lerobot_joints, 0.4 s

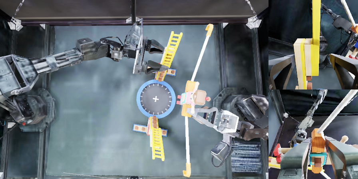R joints 34 -49 61 -104 50 18, -6 -164 324, 24 97 2, -3 -2 100, 21. L joints 31 22 9 59 -50 -70, 174 -115 242, -17 -99 -1, -91 15 39, 61. Camera 0 -7 853, 11 1 -99, 0 -100 -1
{"right_j1.pos": 34.1, "right_j2.pos": -48.7, "right_j3.pos": 61.0, "right_j4.pos": -103.9, "right_j5.pos": 50.0, "right_j6.pos": 17.7, "right_grip.pos": 34, "left_j1.pos": 31.4, "left_j2.pos": 22.1, "left_j3.pos": 9.4, "left_j4.pos": 58.7, "left_j5.pos": -49.7, "left_j6.pos": -69.8, "left_grip.pos": 98}

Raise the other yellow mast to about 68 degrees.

{"right_j1.pos": 34.1, "right_j2.pos": -48.7, "right_j3.pos": 61.0, "right_j4.pos": -103.9, "right_j5.pos": 50.0, "right_j6.pos": 17.7, "right_grip.pos": 0, "left_j1.pos": 30.9, "left_j2.pos": 22.4, "left_j3.pos": 9.8, "left_j4.pos": 58.0, "left_j5.pos": -49.4, "left_j6.pos": -69.7, "left_grip.pos": 99}
